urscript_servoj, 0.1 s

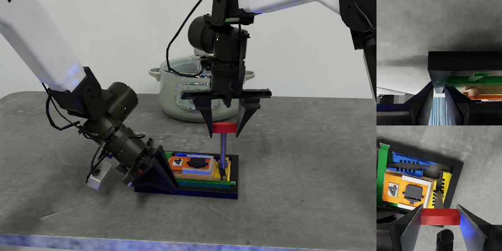R joints 40 115 101 -70 3 29, 322 -48 95, 8 3 -100, 19 -98 -1, 46. L joints -27 101 42 -6 41 -124, 247 43 15, -3 -74 -67, 100 -3 -1, 14. Camera -338 -46 368, 93 9 -37, 10 -99 0
servoj([0.7034, 2.0077, 1.7615, -1.2255, 0.0567, 0.4999]) # right
rq_move(123) # right
servoj([-0.4708, 1.7551, 0.7392, -0.1051, 0.7217, -2.1645]) # left
rq_move(215) # left

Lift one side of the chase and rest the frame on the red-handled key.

servoj([0.7059, 2.0227, 1.7801, -1.2361, 0.0517, 0.5017]) # right
rq_move(153) # right
rq_move(255) # left
